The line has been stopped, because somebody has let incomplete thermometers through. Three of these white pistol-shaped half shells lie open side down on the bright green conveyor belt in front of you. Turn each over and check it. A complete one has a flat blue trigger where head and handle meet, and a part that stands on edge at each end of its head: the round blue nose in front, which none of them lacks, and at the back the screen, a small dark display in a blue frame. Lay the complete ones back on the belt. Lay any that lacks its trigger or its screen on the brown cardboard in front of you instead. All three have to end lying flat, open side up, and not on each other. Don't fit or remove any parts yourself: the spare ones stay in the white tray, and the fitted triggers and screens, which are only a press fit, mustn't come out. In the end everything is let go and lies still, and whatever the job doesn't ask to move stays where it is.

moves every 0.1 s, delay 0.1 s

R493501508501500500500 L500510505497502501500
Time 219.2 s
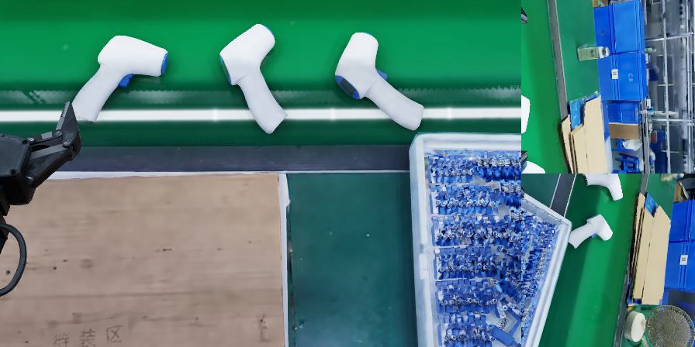C570 R578666304479560577596498528107e570659192 L436662330511525596599503487107e425662195

R485502516502501501500 L500520510495504502500
R477502524503501502500 L499524512494506502500e473497516
R474502527503501502500 L499524512493506502500e470495517
R473502528503500502500e494505520 L496524513493505503500
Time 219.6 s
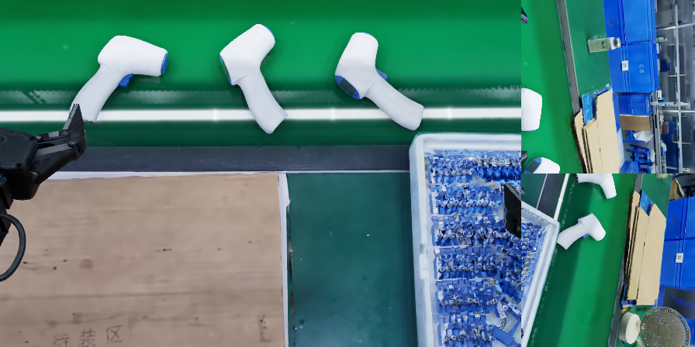C570 R573667311480557579597498526107e568661196 L436670333517532593598504481107e420662199

R473502528503500502500e496504519 L500524513494505502500
R475502527503500501500 L500524513494506502500
R474501528503500501500 L500524512493506502500e483495520
R476502525503501502500 L499523512493505502500
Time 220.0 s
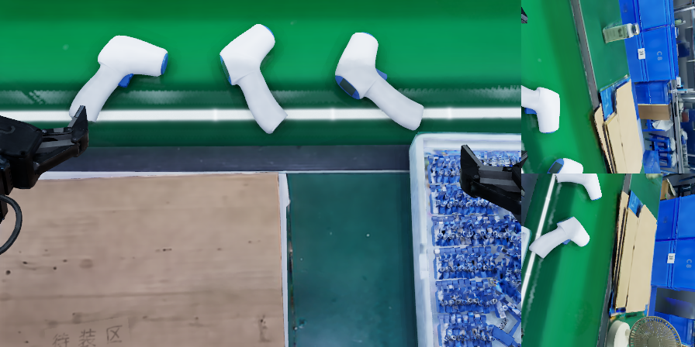C570 R564669322480554582597498525107e565663204 L436680338523541588596505473107e414661207

R478501522504501502500e496501512 L499523512494505502500
R482501518503501502500e502500508 L500520511494505502500
R487501515503500500500 L500517509494505503500
R490500513503500500500 L500514508494506502500
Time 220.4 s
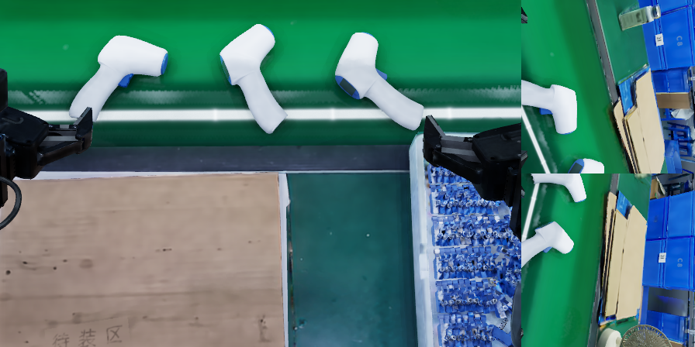C570 R556670330481550585597499523107e563664209 L436689342528550582594505466107e410659215

R489501511502500501500 L500513507493506502500
R490500510503501502500e505499502 L499510506493505502500
R491500509503501502500e509499500 L500507506494505502500
R497502506502501500500 L500507505494506502500
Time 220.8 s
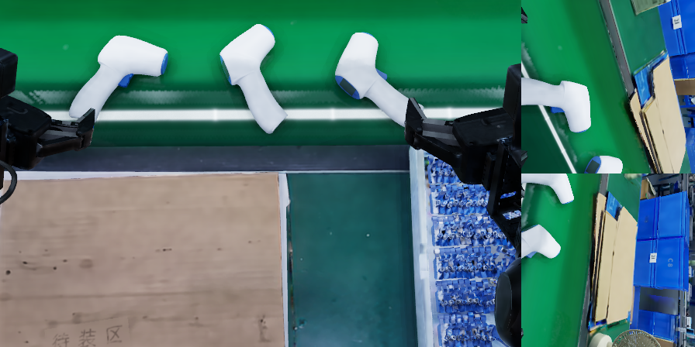C570 R552669335481546587598500522107e562664210 L436695344532558574591504458107e406657222

R496502505503501500500 L500506504494506502500
R494501505503501501500e509499498 L500505503494505503500
R494504503502501501500e512498498 L501505503494505502500
R498503503502500499500 L501504503494505502500
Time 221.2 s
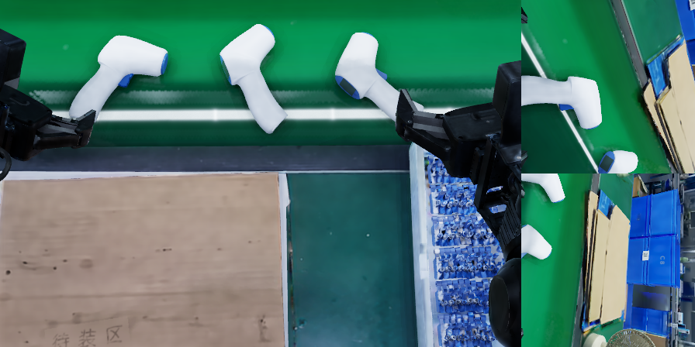C570 R550669338482541589598500520107e564663210 L436698345536566566587503450107e404654228

R497503503502500500500 L499504503494505502500
R497502502 L500502503496504502500
R497503502501501501500e514497500 L499503503497503502500
R496502503e517497501 L501505502495504502500
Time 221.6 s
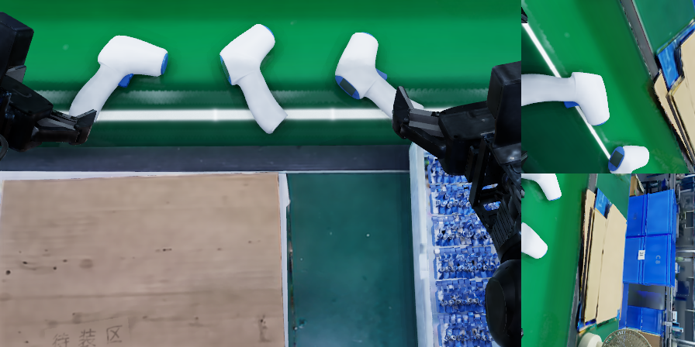C570 R549669339482539590598500519107e566663209 L437699346538571559583501445107e402651234

R499503502501500499500 L499504501496503501500
L499500502
hold
hold
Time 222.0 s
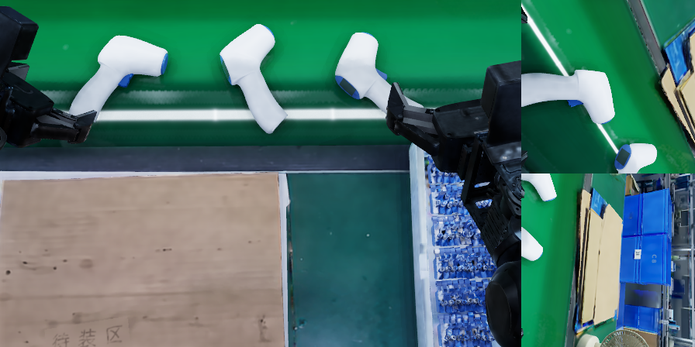C570 R548670340482537591598500519107e569662209 L437701346539574555582500442107e401649237

hold
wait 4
L506510509500500500460
L512521517500500501460
L513519514499500500464
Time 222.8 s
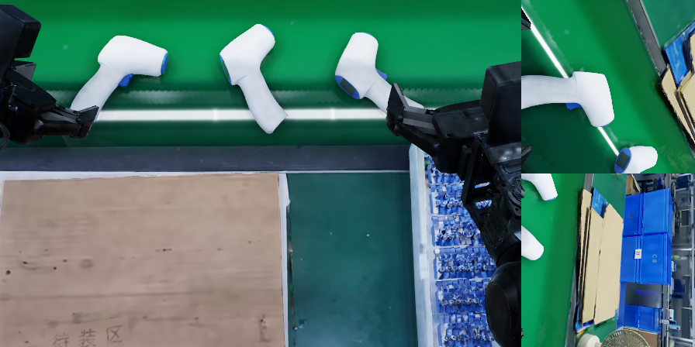C570 R548670340483537591598500519107e569662209 L437702348539574555582500442100e402649238

Re514496501 L511516512499500500484
Re517496502 L509516515
L510514511500501500490
L506509507500500500491
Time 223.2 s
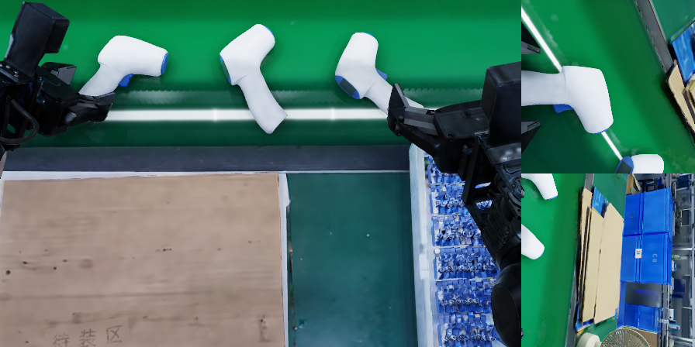C570 R549670340483537591598500519107e573662210 L441710353539575554581500442064e408650244

L502504504500500500460
Re508498501 L503501502500500500464
Re508498501 L502500501500500500476
L502500500500500500482
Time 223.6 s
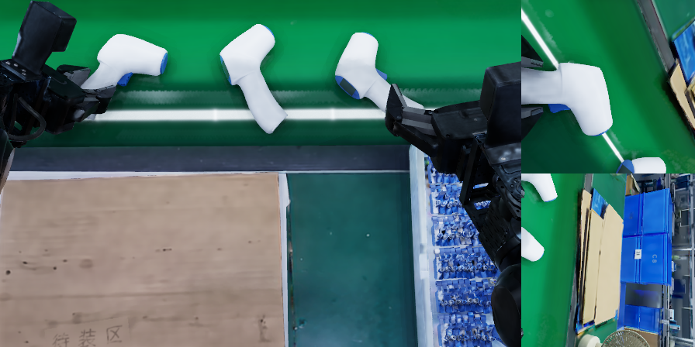C570 R548670340482537591598500519107e574661210 L443712355539575554581500442040e410649246

L501500500500500500482
L501500500500500500482
R493495499502496503500 L502491499500500498490
R486491497504493506500 L503482499499500496490
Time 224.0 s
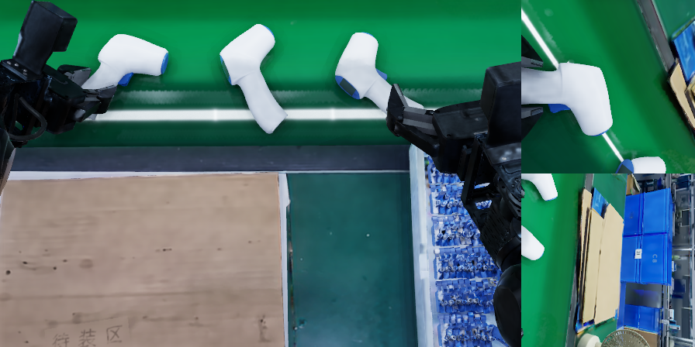C570 R548669340481536591598501520107e575661210 L443712355539575554581499442040e410649246

R484492496504492506500 L506476497497500491490
R484494495503492506500 L509474494495500488490
R484493495504492507500e510496497 L511474493494499485490
R484492495504492507500e511496497 L513475493494499484490
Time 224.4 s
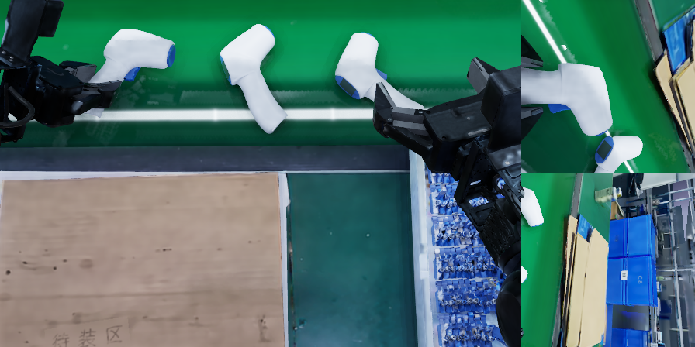C570 R541664339467527591595508532107e576660208 L447703352550572548580484442040e409649246

R484494495503492506500 L515477492494499483490
R483492496504492506500 L518477492494500483490
R483493496504491507500 L517479491493500483490
R483493496503491507500 L517479490493499483490
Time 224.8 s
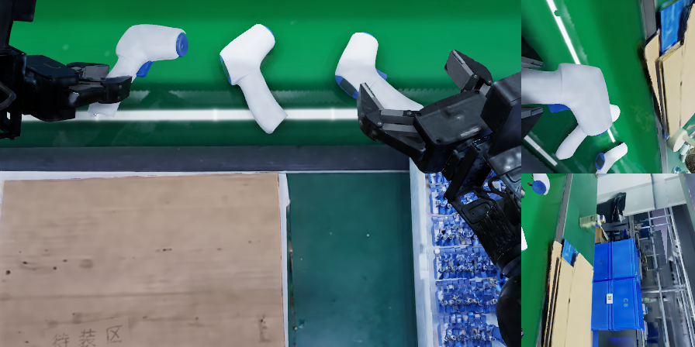C570 R533660338454517587589514544107e578660208 L454694347566563541573459446040e410649247

R484492496503492506500 L517479490493499483490
R483489497505492507500 L518480490494499482490
R483490497505492507500 L519481490493499482490
R482491497504492507500e502499506 L518483488493500483490
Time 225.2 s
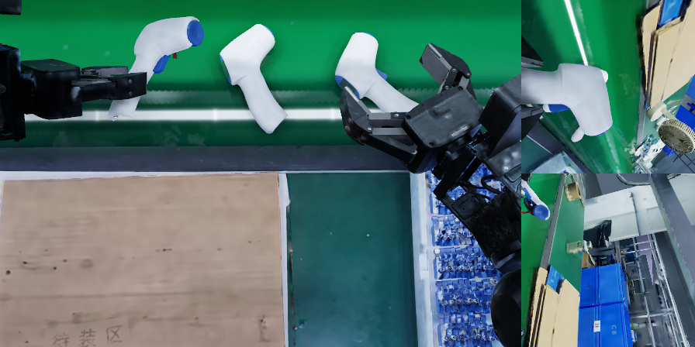C570 R527657337444508582582518554107e578660208 L461687344578551536562439451040e412650247

R481489497504492508500e501500508 L518482489493500483490
R482491498504492506500 L518483488493499482490
R484491498504492506500 L519482488493499482490
R484489498504492507500 L519483488492500483490e505504496
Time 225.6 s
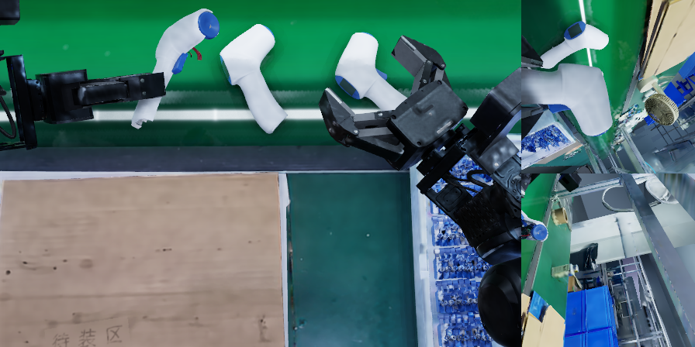C570 R519652335433496574572522566107e578660211 L470678338590532531543419460040e417652247

R485490499504492508500 L518482489493500483490e503503496
R486491499504492508500 L515486488492499484490
R489493500504492508500e499500513 L518485488492499483490
R490493500504492508500e500499514 L519483489493499482490
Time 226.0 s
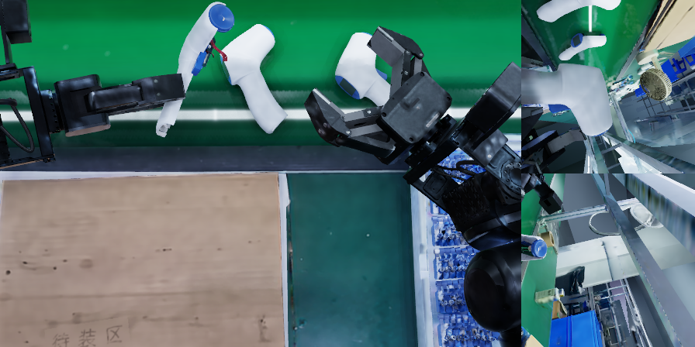C570 R514649334426486566562523575107e576661215 L476671333595515529524408469040e420654245

R492496500504491506500 L518482489493499482490e510507492
R493496500505492507500 L518483489492499482490e509506491
R494496502505492507500 L516488488492500484490
R493496501503493507500e496499515 L516486489493500484490
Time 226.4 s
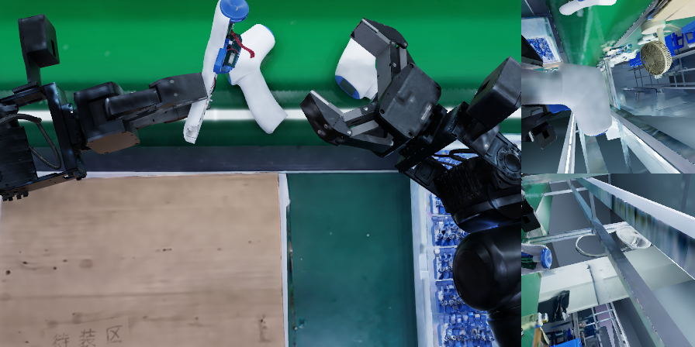C570 R510647334420473553548523585107e575660221 L485662328595492529497402481040e426657242

R497496502502496505500 L510490494495500489490
R497498500502496503500 L507491495496500491490e502503493
R498498501502496503500 L507490495496499491490e498503491
R497497501502496504500 L508497494496500494490
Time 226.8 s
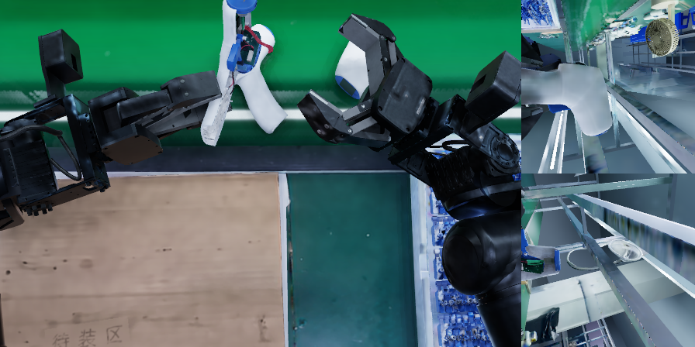C570 R509646334418466546541522589107e574660225 L490656325593478530480403488040e432659240

R496497501501497504500e501498510 L507497495497500495490
R497497501501498503500e504497508 L505494497498500495490
R498499501502497501500 L503496497498500495490e492501494
R499499501502497502500 L502496499498500495490e486501494
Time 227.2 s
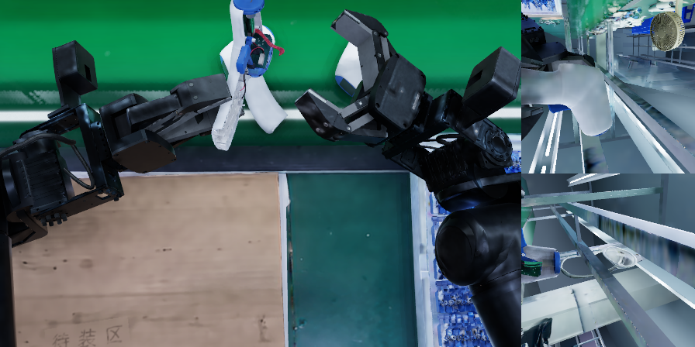C570 R508645334418461542536522591107e574660228 L492655323591473531474404492040e434660238

R498498502501497503500 L503501497497501497490
R497497501501497504500 L503498497497500497490
R497497501502497504500 L501497498498500496490
R497498501501498503500e502497508 L501497499499500496490e487499496
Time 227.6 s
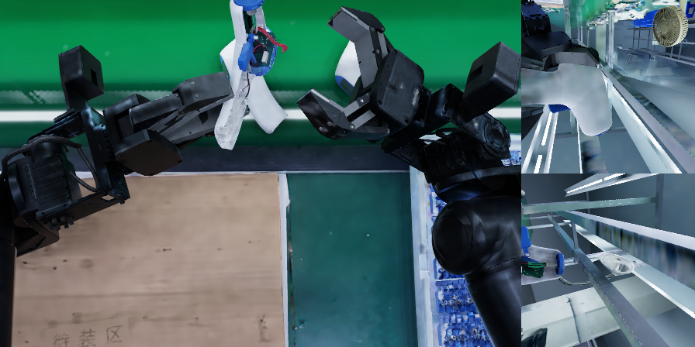C570 R508645334417458537531520593107e573659231 L493653323590469532469405495040e431660236

R498498501e505497505 Le485499497
L502504497
hold
hold
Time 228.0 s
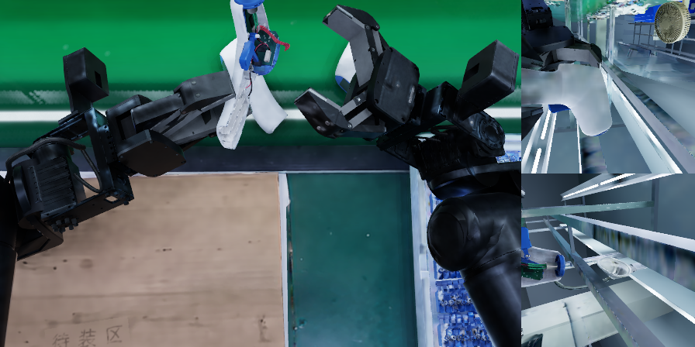C570 R507644334417456535529520594107e573659233 L493652323588466532465406496040e428660236

hold
hold
hold
hold
